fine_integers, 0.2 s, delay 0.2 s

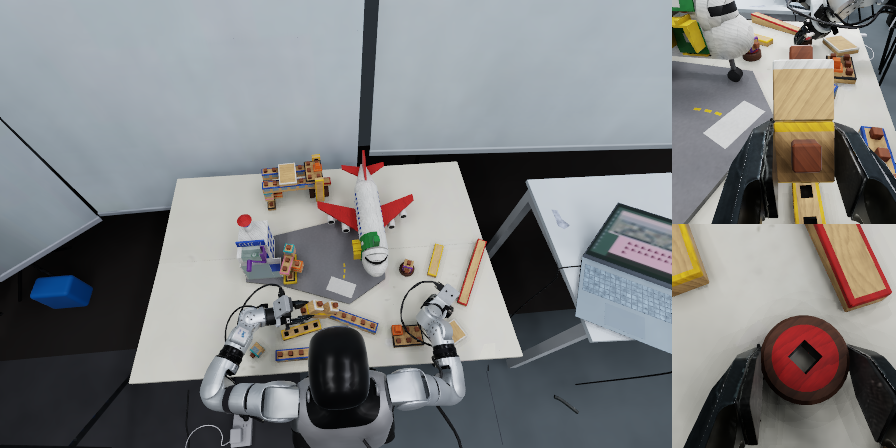R 271 -358 17, 46 -53 -71, -75 -66 0, 51. L 251 76 136, 15 -95 -26, -99 -15 -1, 31. Camera -83 6 1153, 52 -3 -85, -9 -100 -2
27100,-35763,1671,24100,-10931,9898,5113,25083,7640,13554,15237,-13130,11812,3133

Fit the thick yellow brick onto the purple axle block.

28726,-34544,5880,25546,-8612,10587,3922,25076,7636,13546,15225,-13137,11817,1882
